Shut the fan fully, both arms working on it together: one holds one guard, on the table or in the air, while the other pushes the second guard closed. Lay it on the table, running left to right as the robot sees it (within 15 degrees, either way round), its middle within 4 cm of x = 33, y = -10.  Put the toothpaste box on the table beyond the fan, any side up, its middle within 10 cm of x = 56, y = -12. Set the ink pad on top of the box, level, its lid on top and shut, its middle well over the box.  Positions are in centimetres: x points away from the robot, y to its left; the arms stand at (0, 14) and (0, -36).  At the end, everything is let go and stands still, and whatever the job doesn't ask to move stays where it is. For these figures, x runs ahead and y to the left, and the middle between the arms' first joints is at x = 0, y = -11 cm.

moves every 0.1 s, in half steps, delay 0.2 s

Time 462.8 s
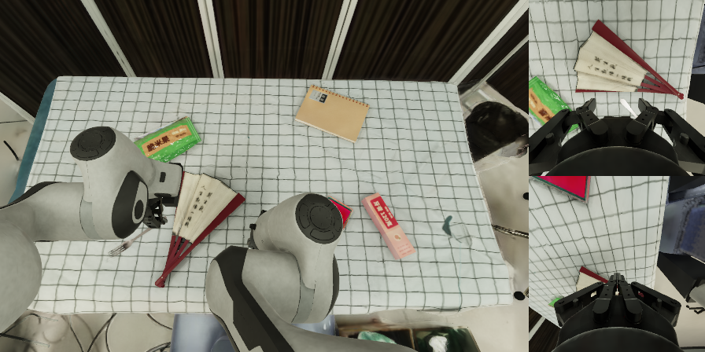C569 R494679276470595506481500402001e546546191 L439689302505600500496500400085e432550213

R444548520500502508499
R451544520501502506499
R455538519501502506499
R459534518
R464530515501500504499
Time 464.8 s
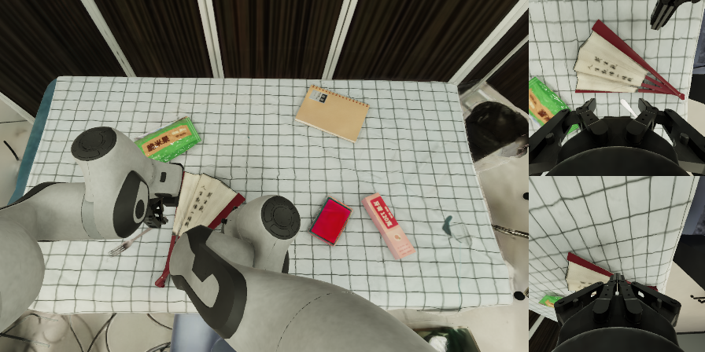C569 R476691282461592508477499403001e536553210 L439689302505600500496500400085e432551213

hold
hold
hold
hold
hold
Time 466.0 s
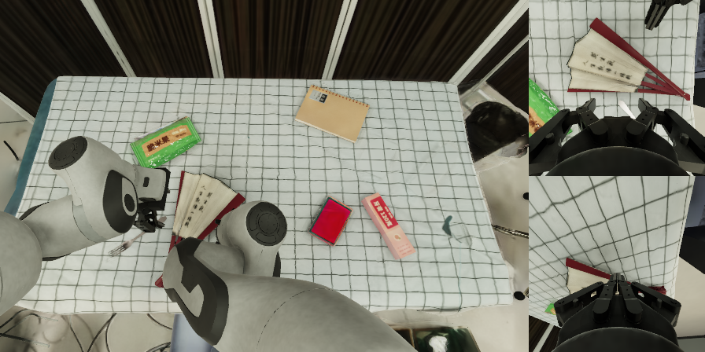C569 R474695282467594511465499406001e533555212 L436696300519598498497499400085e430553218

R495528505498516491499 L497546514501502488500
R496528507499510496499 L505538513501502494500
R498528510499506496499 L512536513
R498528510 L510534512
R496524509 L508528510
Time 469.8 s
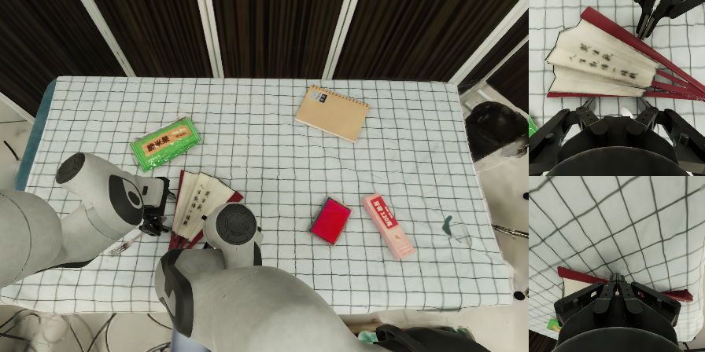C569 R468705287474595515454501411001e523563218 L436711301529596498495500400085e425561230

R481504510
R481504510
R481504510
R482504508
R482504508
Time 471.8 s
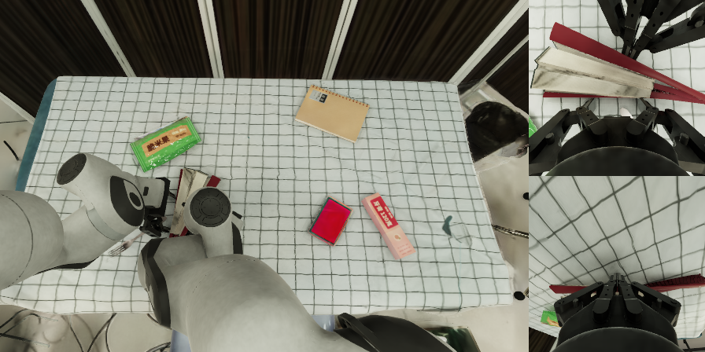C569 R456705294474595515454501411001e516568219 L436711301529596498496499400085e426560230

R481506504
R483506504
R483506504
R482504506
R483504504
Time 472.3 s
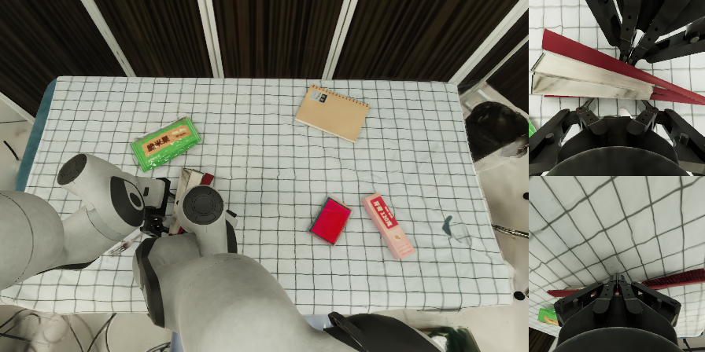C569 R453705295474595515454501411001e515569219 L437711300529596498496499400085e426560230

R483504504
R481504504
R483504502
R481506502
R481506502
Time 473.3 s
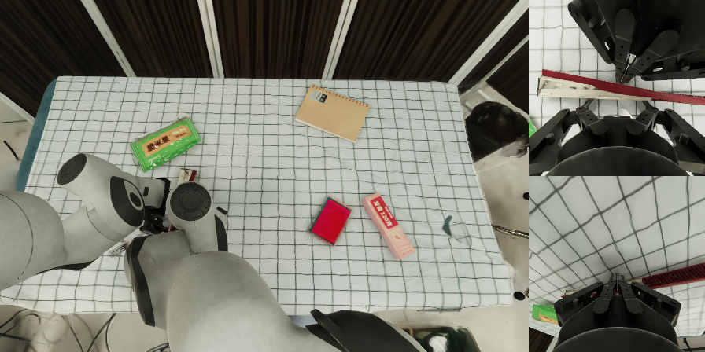C569 R448705297474595515454501411001e512572220 L436711300529596498496499400085e426560230

R490502500
R490502500
R490502498
R492502498
R492502498
R492502498
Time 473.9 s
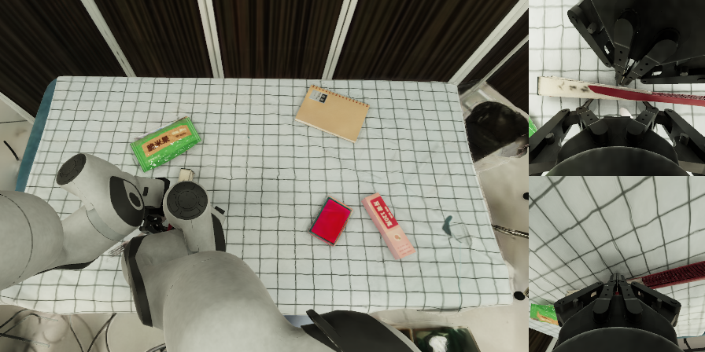C569 R447706297474595514454501411001e511572220 L436711300529596498496499400085e426560230

R492502498
R492502498
R492502498
R494500499
R494500499
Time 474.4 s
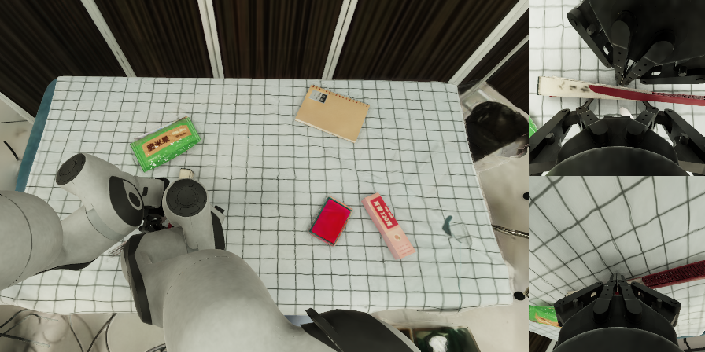C569 R446706297474596513454499411001e511572220 L436711300529596498496500400085e426560230

R494500499
R494498499
R511498498 L494498501
R529500500 L484496500
R554486498 L482470500
R581472495 L480446500
R579470493 L478446497
R589432487 L477432495
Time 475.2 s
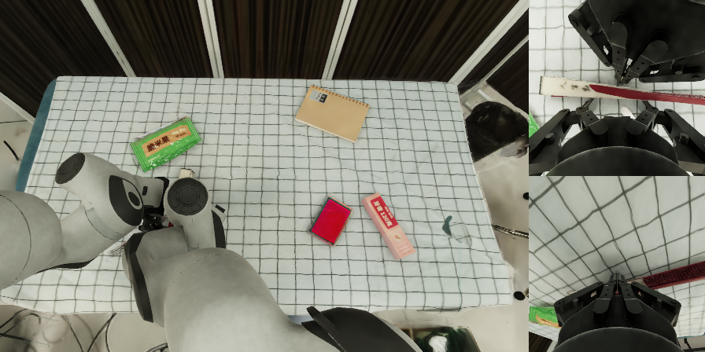C569 R448706298474596513453499412001e512572220 L436710301528596499495500400085e426560229

R595398480 L475424490
R604396474500498502540 L481438485496484501500
R618404469498500500540 L485452482493472505500
R616428466497502497540 L489470477492468507500
R622456466497504495540 L494484472490466506500
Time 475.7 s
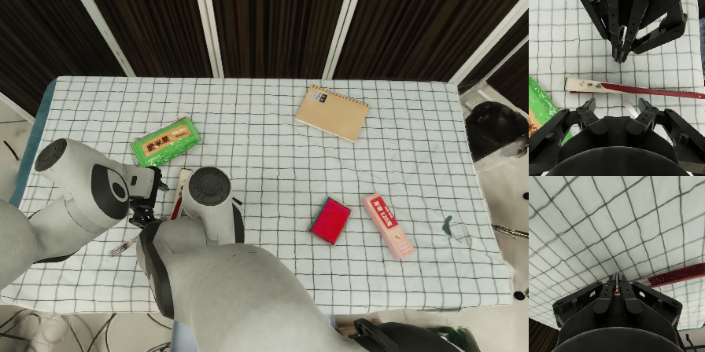C569 R459696301474596514451499413009e519565218 L434698303529596500497501400085e426555222

R625478464495508495540 L496492471492466507500
R629490465495510495540 L496494471492464508500
R603494468495506495540 L491496475496472507500
R603492470495506495539 L488498479496470509500
R605492470495506495530 L487498483498468510500
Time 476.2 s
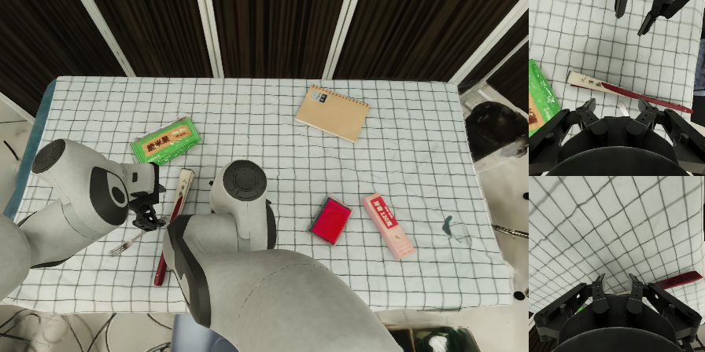C569 R476690300477596513445498417051e528558213 L436695301527596501515496401085e428553218

R615492470495510495522 L485498484496464509500
R597490470497508497513 L487500487498472508500
R601490469495508497505 L487500485498470508500
R601490467495510497500 L487500485498468510500
R612492467495510497500 L487500483498464510500
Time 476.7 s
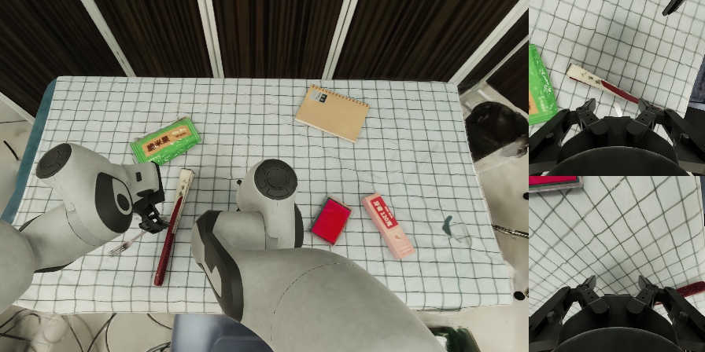C569 R491691300481597512439498420085e532556212 L436695299524597502531494405085e429552216

R593490467497508497500 L487498485498472508500
R596492466495510497500 L487498485498470508500
R598492464495510497500 L485498484498468510500
R608492465494512499500 L485500482498464510500
R589492467494510499500 L487500485498472508500
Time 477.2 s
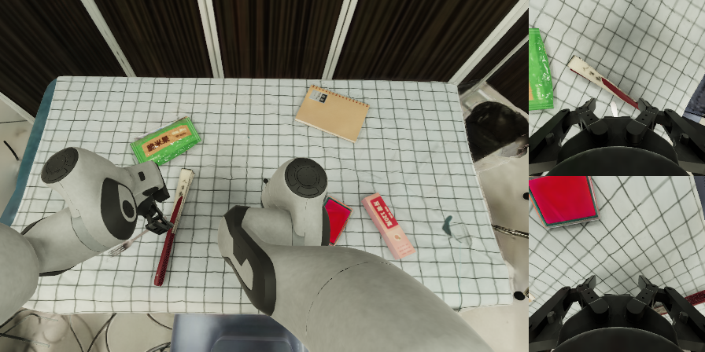C569 R506692299484598511434498425085e536554211 L437695298520598503546493412085e430551215

R592492465494510499500 L489500483498472508500
R594492465494510499500 L489500483498468508500
R602494463494512499500 L489500483498464508500
R586492464496510499500 L489500485498472508500
R588492464496510499500 L489500483498472508500
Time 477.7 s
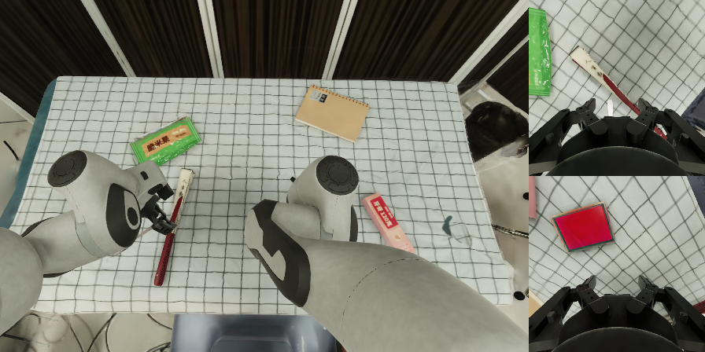C569 R521692299488599510428498430085e540553210 L437695297517599503561492421085e431551214

R590492463494510499500 L487500483498468508500
R598494462494512499500 L488500481498464508500
R580494462494510499500 L489500483501472506500
R582494463494512499500 L489500483500470508500
R582496463494512499500 L489500483498468508500
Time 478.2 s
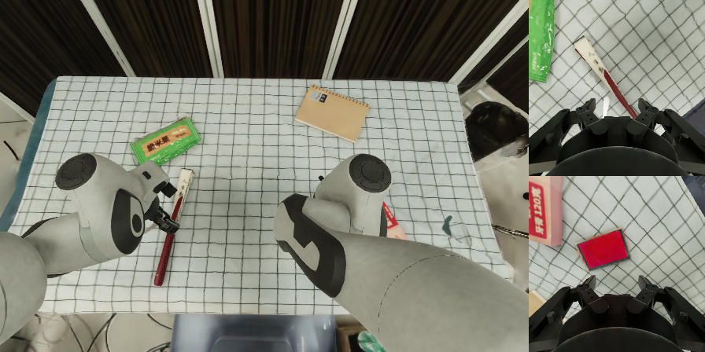C569 R537693299491599508423498436085e544552211 L438695295513599503573492432085e432551213

R592496463494514499500 L490500481498464508500
R574496463496510501500 L491498486501472506500
R578496464496512501500 L491500484501472506500
R582498463494512501500 L491500484499468506500
R592500463494512499500 L490500481498464508500
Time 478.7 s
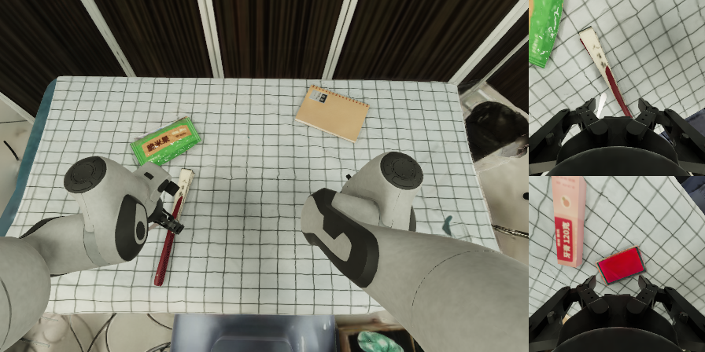C569 R552693298494600506418499443085e547552211 L439696293509600502583494445085e433550213

R573500467494508499500 L489500485501472506500
R576500470494510499500 L491500484499472506500
R578502472494510499500 L491500484499468506500
R586504474494512499500 L492500482499466506500
R573504477494510499500 L491498484499472506500
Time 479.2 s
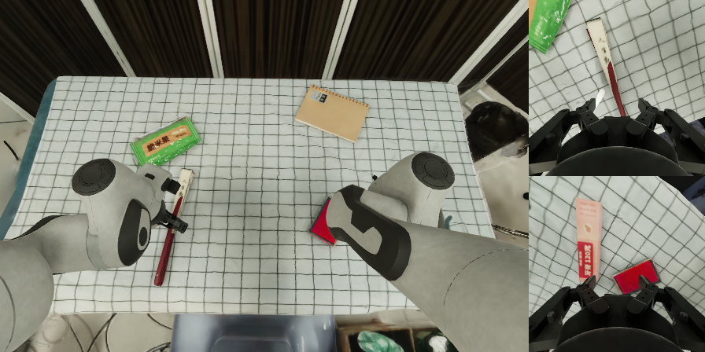C569 R566693297497600504414500449085e550552212 L439696292506600501591495460085e434550212

R566506478494508499500 L491498484499474506500
R556508480496506501500 L491498484499476504500
R549508480496504501500 L491498484499478504500
R546508479496504501500 L491498484499482504500
R539508480 L491498486499484504500
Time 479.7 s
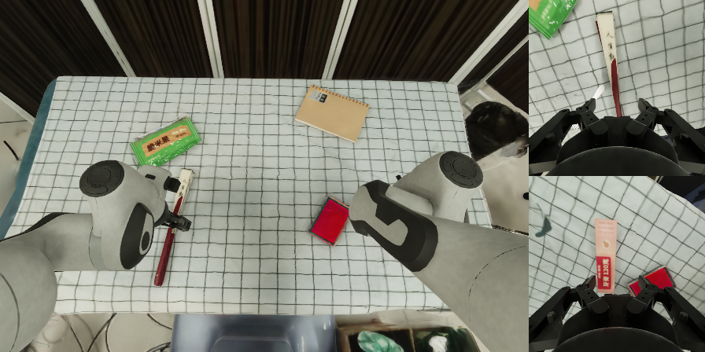C569 R579693296499600503410500456085e553552213 L440697291503600501596498474085e434550212

R533506481496500501500 L491496486499486504500
R529506480 L490496488500486502500
R527506479496498501500 L489496485500488502500
R527506479 L489496485498488502500
R527506479496498501500 L489498485498488502500
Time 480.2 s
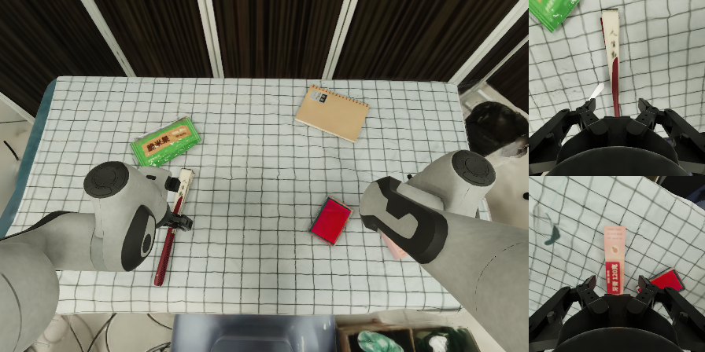C569 R585693296500600502409501460085e554553214 L440697290501600500598499480085e434550212

R521504480 L489498485498490502500
R515504479 L491498486498492502500
R511504480 L490496488498494502500
R509504479 L488496487498494502500
R507504479 L490496488
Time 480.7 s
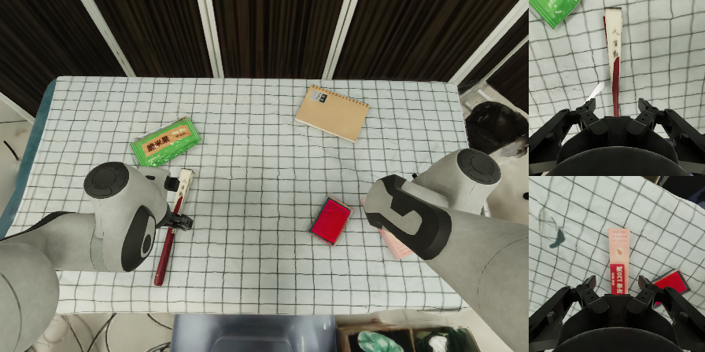C569 R588693296501600501408501461085e554554215 L440697290501600500599499484085e434550211

R507504479 L494496490
R506504481 L497498495
R503502484
R499502487
R496500491
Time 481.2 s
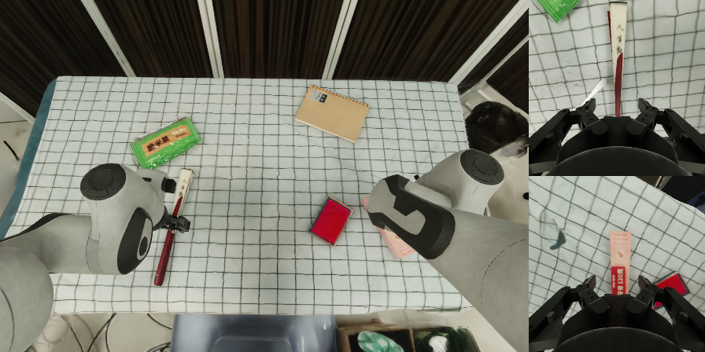C569 R589694294500600500409500460085e554554215 L439696288500600499599499486085e434549210

R493498494
R494496499
R494494501
R495494503
R495496503
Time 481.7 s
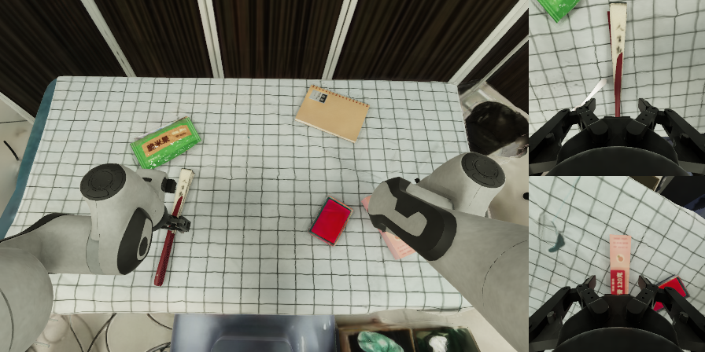C569 R589695293500600499409499459085e555554215 L439696288500600499599499486085e434549210

R496498501
hold
hold
hold
hold
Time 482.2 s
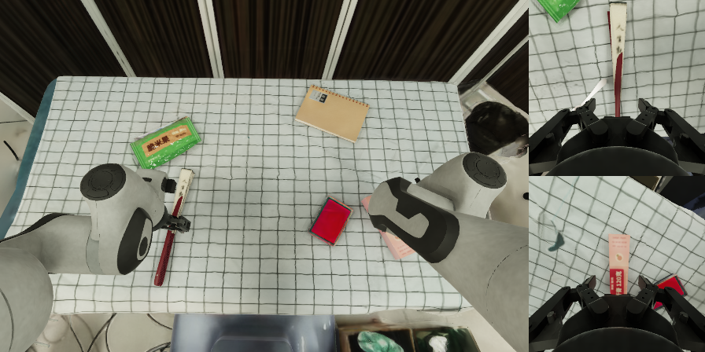C569 R588694293499600499409499459085e555553214 L439696288500600499599499486085e434549210

hold
R500520502 L502518500500500500468
R496536499502502500500 L502532500500500500468
R496546499 L502544500502500500471
R500548498 L503542503502500500481
R506546501 L505542507504500499491
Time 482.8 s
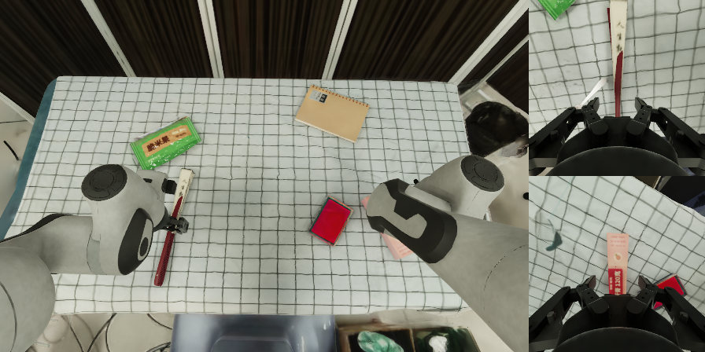C569 R587695293499600501409499459085e555554215 L439698287500600498599500486066e434550211

R507542504 L508536510
R509536506 L508532512
R508534508 L508528512
R508530508 L508526512
R508530510 L507526514
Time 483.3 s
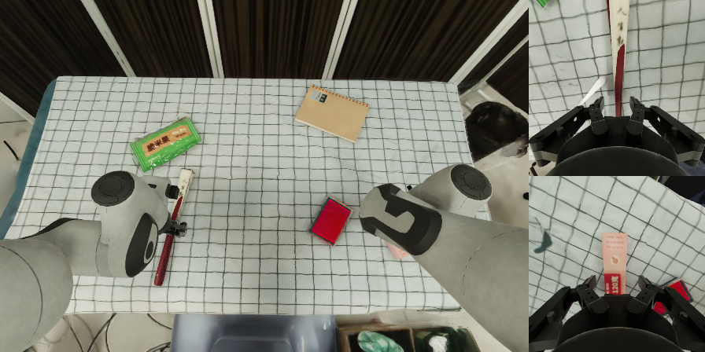C569 R587701292499600501409499459085e554556219 L438704286499600498599501486052e436552216

R508530510 L507526514
R510526510 L505520515
R510522512 L505516515
R510516512 L503510515
R509514514 L503508515
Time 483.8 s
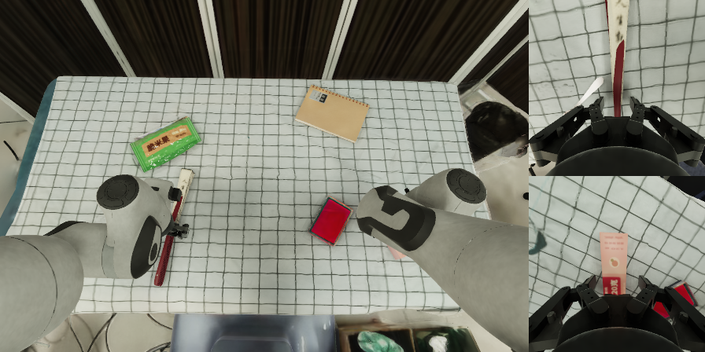C569 R587704291499600501409499459085e554557221 L439707286499600498599501486052e437553219

R509512514 L503506515
R507512514 L503506515
R508512512 L502506511
R504510509 L501506506
R503506505 L501504504
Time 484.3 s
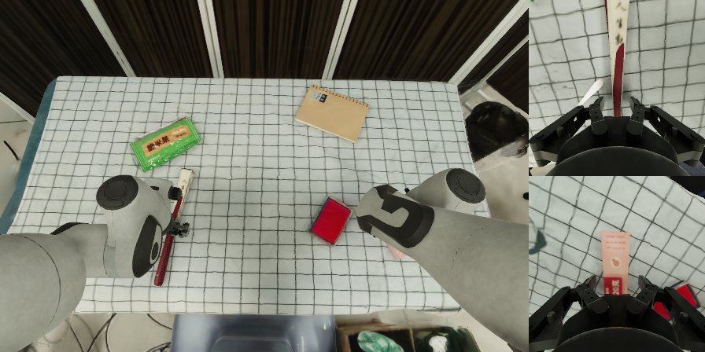C569 R587705292499600501409499460085e554558222 L439707287500600499599500486052e437554219

hold
hold
R498496498
R498496498
R498496498
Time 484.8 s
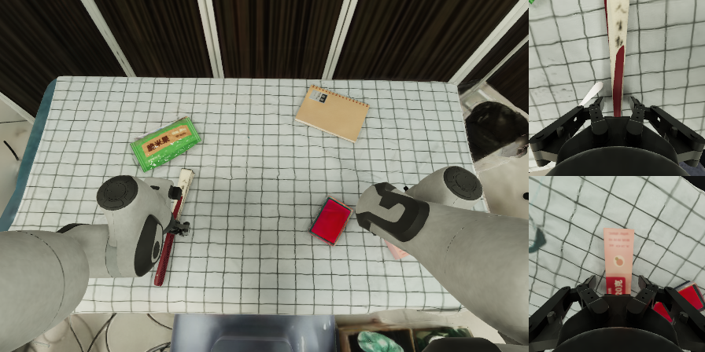C569 R588706293500600500409500459085e554559224 L439708288500600500599500486052e437554221

R497496497
R497496497
R497496497
R497496497
R497496497
R497496497
R497496497
R497496497
R497498495
R499498496
R499500496
R499500496
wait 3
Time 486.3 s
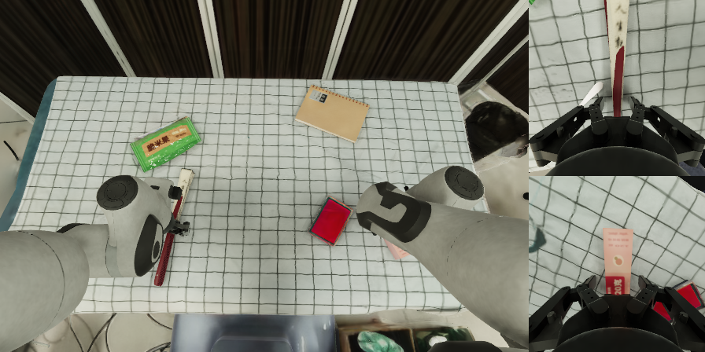C569 R588706293499600500409499460085e554559224 L439708288500600500599500486052e437554221

hold
hold
L500498498500500500460
L500498498500500500460
L500498498500500500460
L500498498500500500461
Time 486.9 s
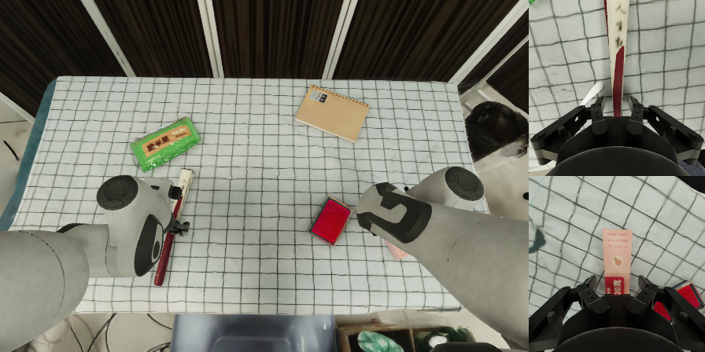C569 R588706293499600500409499460085e554559223 L439708288500600500599500486044e437554221

L500498498500500500472
L500498498500500500481
L500498498500500500484
L500498498500500500484
L500498498500500500484
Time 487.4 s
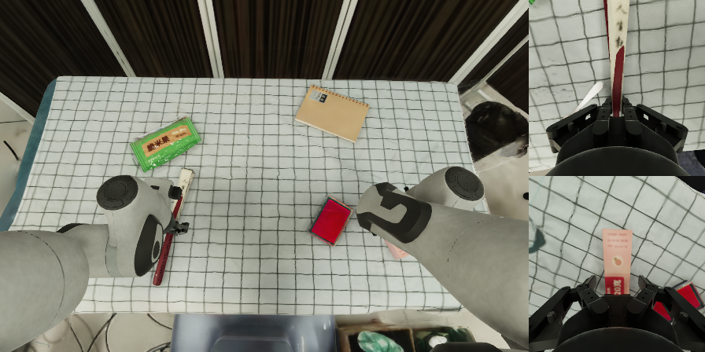C569 R588706293499600500409499460085e554559223 L439708288500600500599500486016e437554220

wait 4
L500488500
L500474500
L507444495500512502490
L515418489498522502490
L527428479498536502490
L535446473500546502490
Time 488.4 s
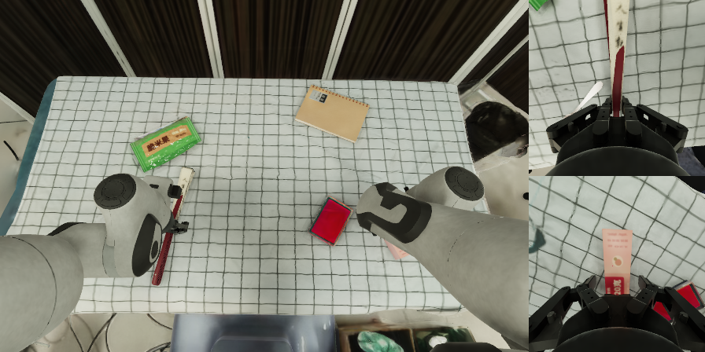C569 R588706293499600500409499460085e554559223 L440704288501600500599499484016e436553217

L543472462500552502490
L549492455498556502490
L555502455498558502490
L556504459500558502490
L557502464500558502490
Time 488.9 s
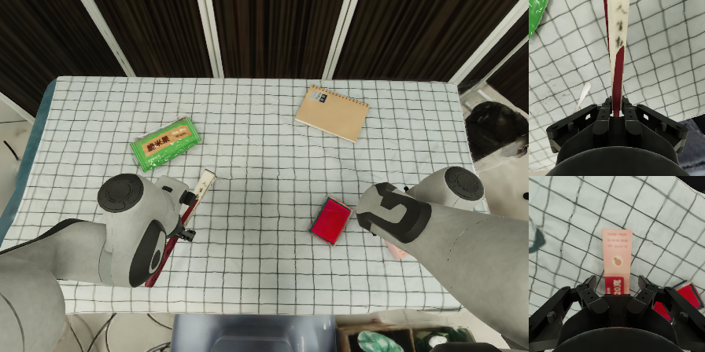C569 R588706293499600500409499459085e554559223 L448696283501600500591499458016e436548207

L557500465502556502490
L556500467502556502490
L556500467503556503490
L558500470504558501490
L558500470504558501490
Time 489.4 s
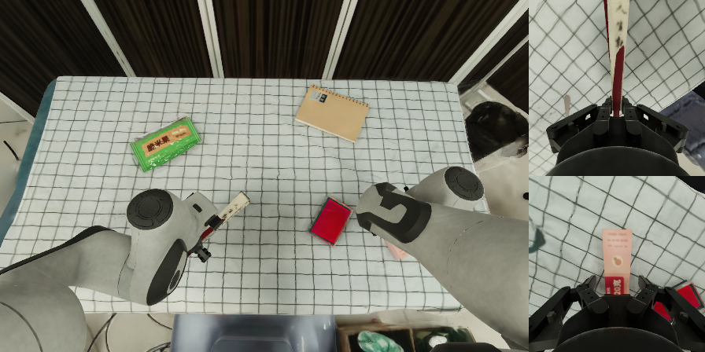C569 R587706293499600500409499459085e554559223 L460697276501600498571498430016e438548204

L558500470504558501490
L559502472504558501490
L559502472504558499490
L559502472504556499490
L559502472504556499490
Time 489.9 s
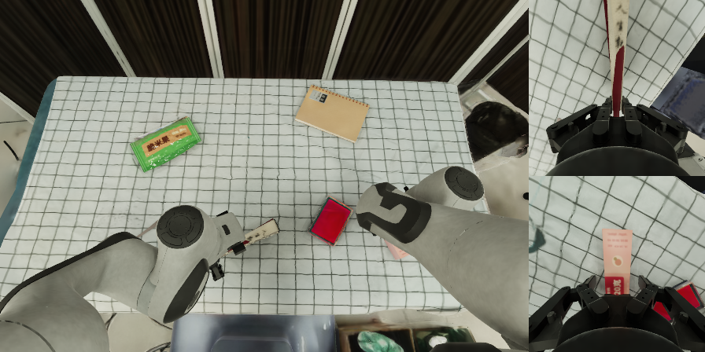C569 R588706293499600500409499459085e554559223 L471697268500600497543498410016e440547202

L561502473504556499490
L557508476504554499490
L552516479504552499490
L536530487504538499490
L521540497504524499490
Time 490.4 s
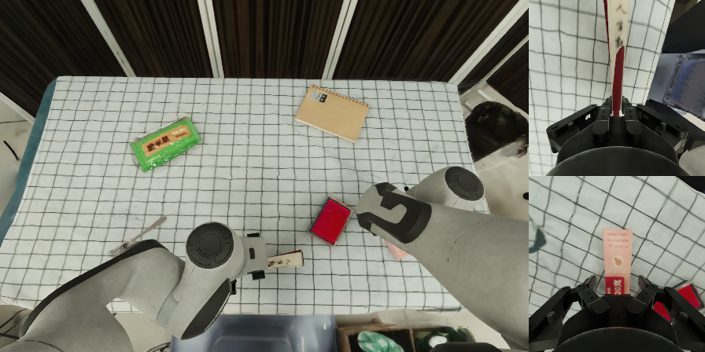C569 R588706293499600500409499459085e554559223 L482697262500600498511498401016e442547201

L512548503502512498490
L507544506502508500490
L506542510502506500490
L508536512
L507534514
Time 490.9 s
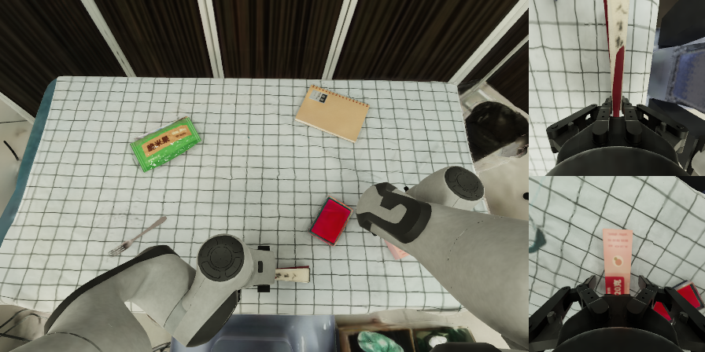C569 R588706293499600500409499459085e554559223 L485702259499600499500499400016e445548204

L509530514
L509530514
L511530515
L511526515
L511522517
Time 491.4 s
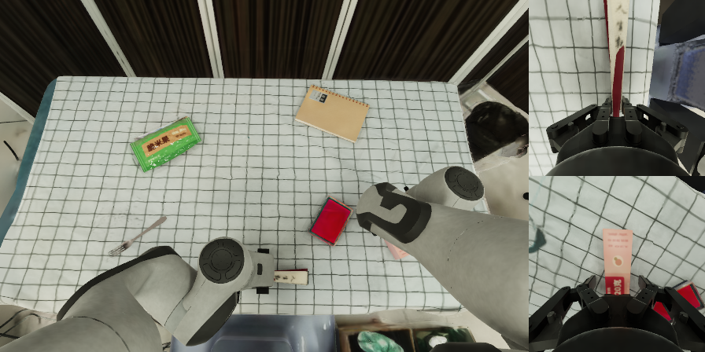C569 R588706293499600500409499459085e554559223 L485705259499600499498499400016e446550207

L511518517
L513514517
L513514517
L513512517
L510512512
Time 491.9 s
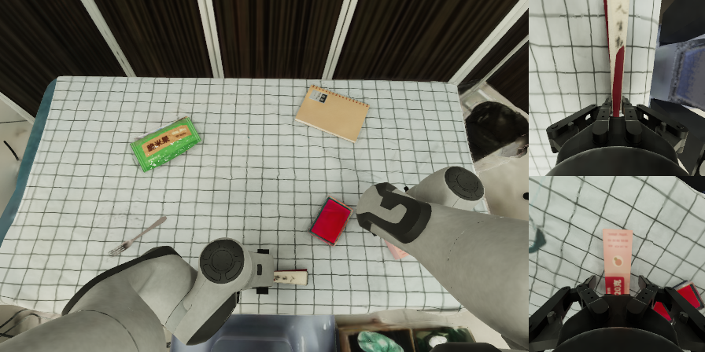C569 R588706293499600500409499459085e554559223 L485707259499600499498499400016e447551209

L506510510
L503508505
hold
hold
hold
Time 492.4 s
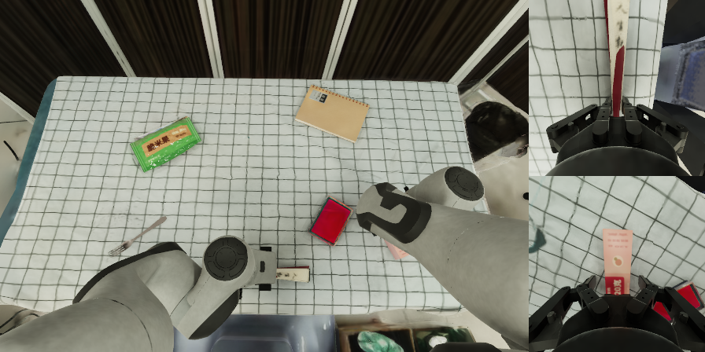C569 R588706293499600500409499459085e554559223 L486708261500600500498500400016e449552211

hold
R500502500500502500460 L498500498500500500540
R500502500500502500460 L498500498500500500540
R500502500500500500460 L498500498500500500540
R500500500500500500460 L500498498500500500540
R500500500500500500460 L500498500500500500532
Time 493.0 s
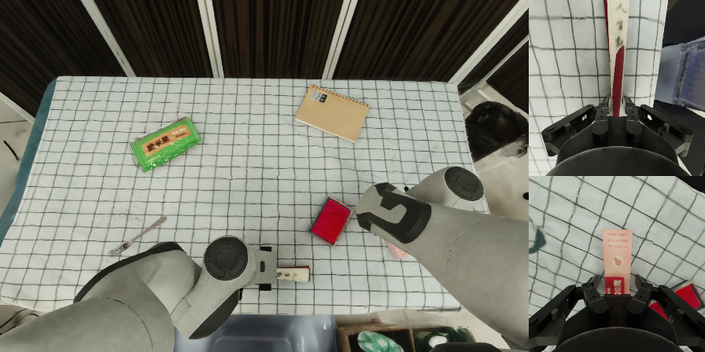C569 R588706293499600500408499460068e554559223 L486708261499600500498500400032e449552211

R500500500500500500460 L500496500500500500522
R502500500500500500460 L500496500500500500513
R502502500500500500461
R502502500498500500462
R502502500498500500462
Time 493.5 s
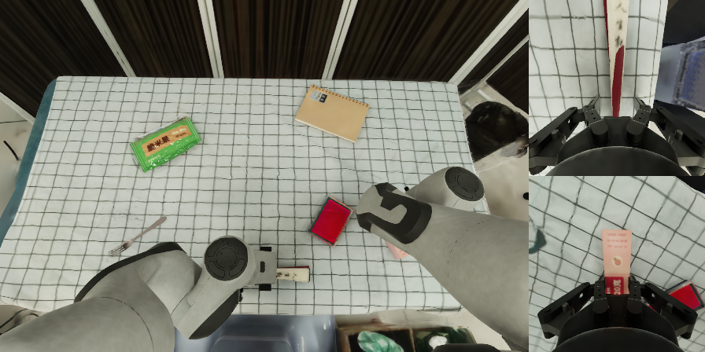C569 R588706293499600501408499460038e554559223 L486709261499600500498500400068e449552211

hold
hold
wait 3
R500490500 L498478498
R500476500 L498460498
R487446505500488500490 L495420497
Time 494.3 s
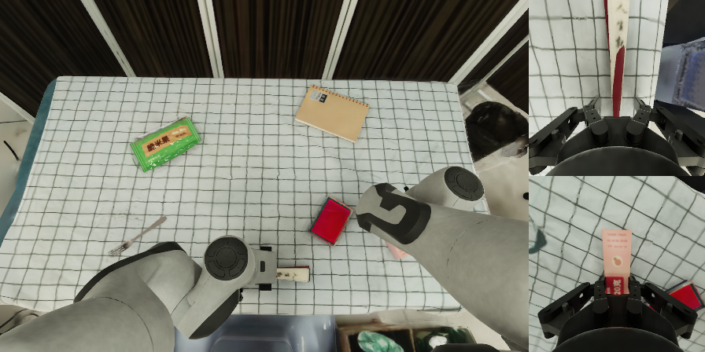C569 R588706293500600500408500460038e554558223 L486708261500600500498500400068e448552210

R471416510502478502490 L491386494
R438420519503468505490 L469378493
R413432524503464507490 L448386495
R407454520503466507490 L437410490
R404472518501464506490 L421432487
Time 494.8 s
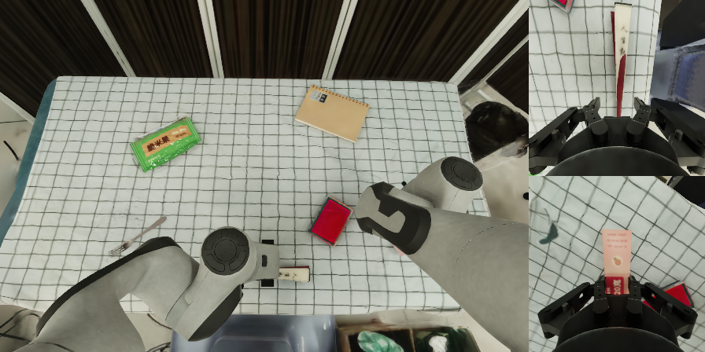C569 R585699294502600499413502450038e553556220 L486694263499600501499501400068e442547199

R406482516501464506490 L411446486
R408484519501462506490 L406452489
R407482522501460506490 L404450491
R408482527501460506490 L404450491
R408482527501458506490 L406448489
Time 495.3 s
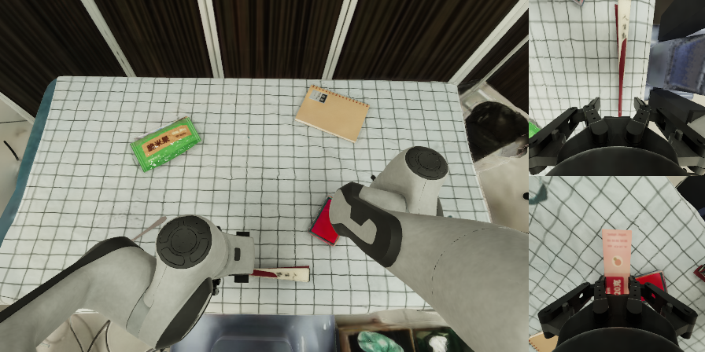C569 R569697298502600499425501434038e549555217 L473682264499600501499501400068e433544184

R436484521501468504490 L431462487
R436486523501470504490 L431462489
R433488524501468504490 L426462490
R422490528499462504490 L415458494
R438490523499470504490 L430468493
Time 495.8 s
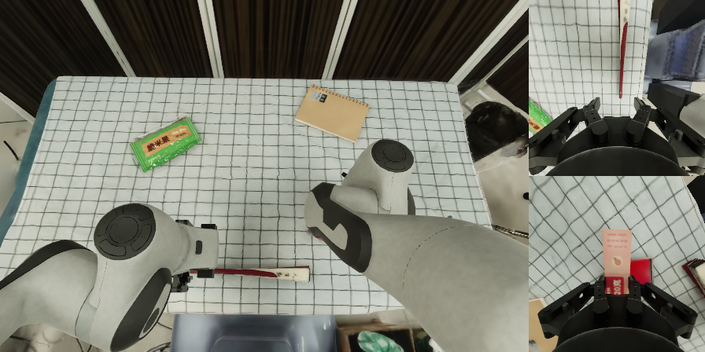C569 R555697301501600500439500421038e546555217 L459673265500600500500500400068e427544173

R433490524500470502490 L428464492
R428490527500466502490 L424462491
R420490529499462504490 L413456493
R435488525499470504490 L432466493
R430490528499468504490 L456476494
